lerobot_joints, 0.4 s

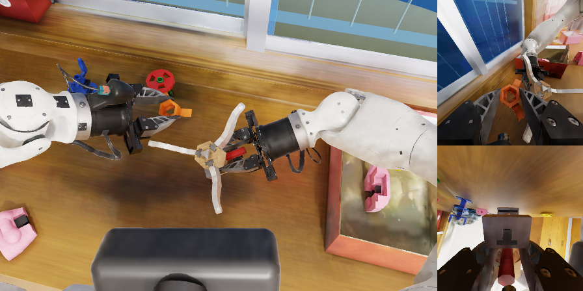R joints -16 -47 -20 -74 -121 37 -57, 376 -14 127, -23 93 -30, -93 -30 -21, 30. L joints -41 -26 62 -119 -74 -5 -16, 418 78 239, 38 -80 -47, -92 -36 -15, 34. Camera 0 -25 854, 49 2 -87, 2 -100 -1
{"right_j1.pos": -15.6, "right_j2.pos": -47.3, "right_j3.pos": -19.8, "right_j4.pos": -73.6, "right_j5.pos": -120.8, "right_j6.pos": 36.6, "right_j7.pos": -56.6, "right_grip.pos": 36, "left_j1.pos": -41.0, "left_j2.pos": -25.8, "left_j3.pos": 61.9, "left_j4.pos": -118.8, "left_j5.pos": -74.5, "left_j6.pos": -5.3, "left_j7.pos": -15.6, "left_grip.pos": 41}

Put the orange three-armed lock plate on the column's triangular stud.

{"right_j1.pos": -15.6, "right_j2.pos": -47.3, "right_j3.pos": -19.8, "right_j4.pos": -73.6, "right_j5.pos": -120.8, "right_j6.pos": 36.6, "right_j7.pos": -56.6, "right_grip.pos": 0, "left_j1.pos": -40.5, "left_j2.pos": -24.9, "left_j3.pos": 62.4, "left_j4.pos": -123.0, "left_j5.pos": -71.6, "left_j6.pos": -6.7, "left_j7.pos": -11.7, "left_grip.pos": 0}
